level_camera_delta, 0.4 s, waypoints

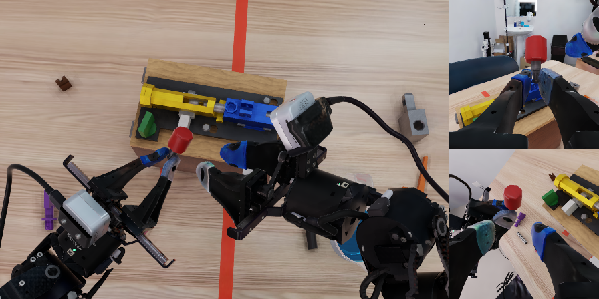R -12 545 123, -82 41 41, 58 58 58, 36. L -61 570 134, 69 -18 70, 71 -1 -70, 8. Camera 819, 0 97 24, 100 0 0

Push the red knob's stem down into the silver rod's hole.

R498490508494500506501 L500501500500500500492
